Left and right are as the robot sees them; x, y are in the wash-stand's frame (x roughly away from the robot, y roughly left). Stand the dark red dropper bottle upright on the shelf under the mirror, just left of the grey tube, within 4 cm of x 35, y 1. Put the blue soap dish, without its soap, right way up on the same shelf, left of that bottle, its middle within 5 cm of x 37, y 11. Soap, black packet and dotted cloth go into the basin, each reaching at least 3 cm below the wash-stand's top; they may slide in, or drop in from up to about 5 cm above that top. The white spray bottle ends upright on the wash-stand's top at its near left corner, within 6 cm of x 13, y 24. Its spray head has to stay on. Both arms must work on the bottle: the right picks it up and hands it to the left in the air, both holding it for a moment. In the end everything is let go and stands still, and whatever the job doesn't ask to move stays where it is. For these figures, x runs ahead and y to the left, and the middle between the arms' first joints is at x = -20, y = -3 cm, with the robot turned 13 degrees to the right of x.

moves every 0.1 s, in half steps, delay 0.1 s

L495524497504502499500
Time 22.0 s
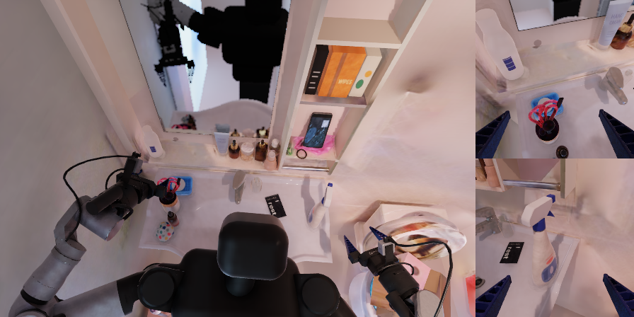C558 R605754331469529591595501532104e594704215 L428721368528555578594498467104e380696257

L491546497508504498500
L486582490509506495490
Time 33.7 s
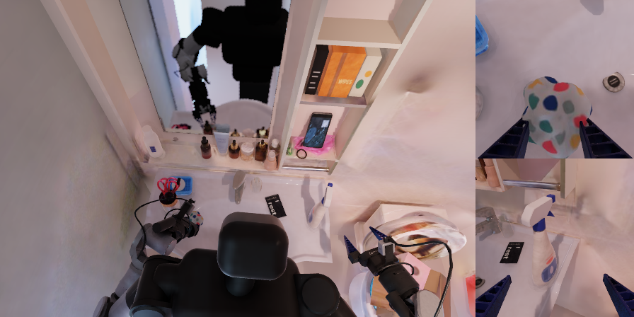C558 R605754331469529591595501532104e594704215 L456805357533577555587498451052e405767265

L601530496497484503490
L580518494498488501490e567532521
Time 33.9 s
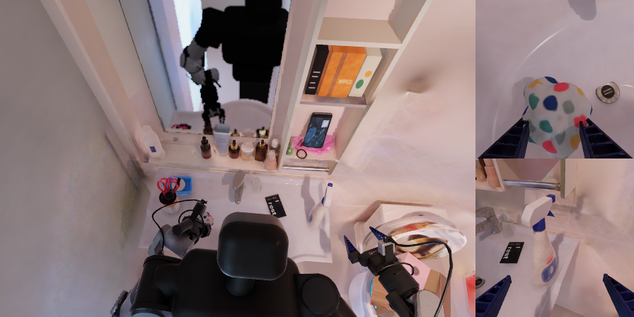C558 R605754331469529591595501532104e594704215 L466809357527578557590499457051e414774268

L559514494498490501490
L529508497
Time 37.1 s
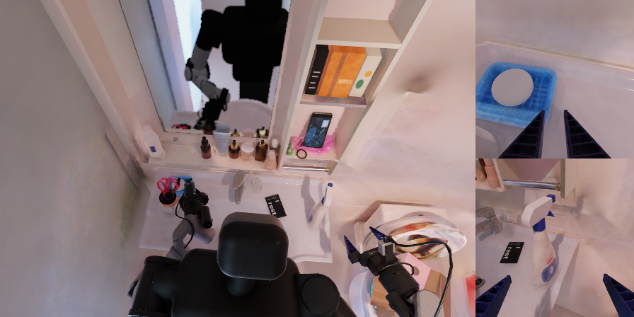C558 R605754331469529591595501532104e594704215 L447802394481550585597499522024e423778284

L488528521500502500500
L491526518e488496510
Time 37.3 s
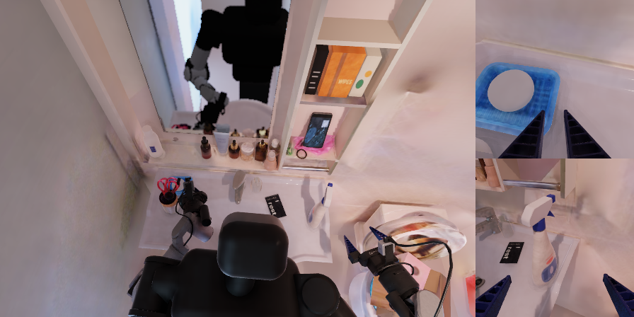C558 R605754331469529591595501532104e594704215 L446806397481550585598499522024e422777285

L488528514
L504516511499506503491
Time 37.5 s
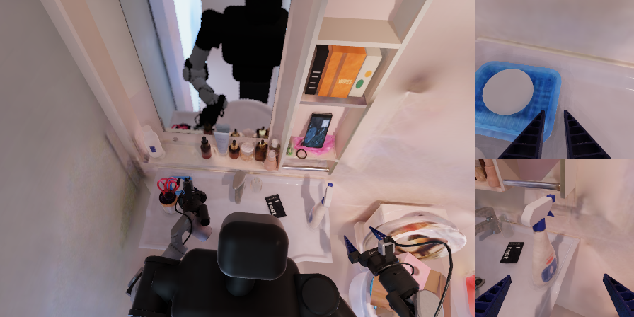C558 R605754331469529591595501532104e594704215 L445808399482550585598499521024e421777286

L515504508499512503491
L519496513502514499480
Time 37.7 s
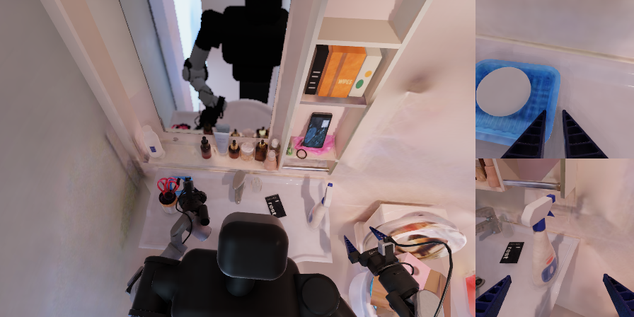C558 R605754331469529591595501532104e594704215 L446810399484550585598500519018e420777287

L517498514502514499484
L507500508500508500495
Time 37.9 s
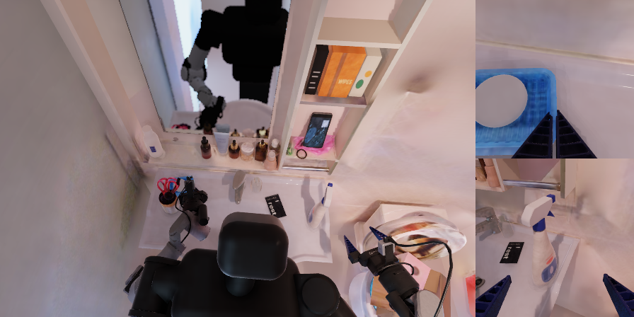C558 R605754331469529591595501532104e594704215 L448810401489550586599499514006e418776288

L501500502500502500495
L500498500500500500495
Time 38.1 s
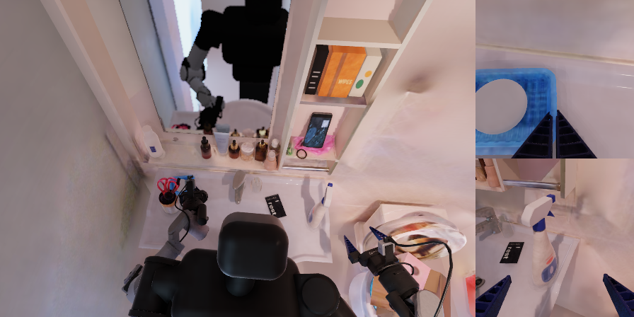C558 R605754331469529591595501532104e594704215 L448810401490550586599499512006e417775288

hold
L513482500
L525464500
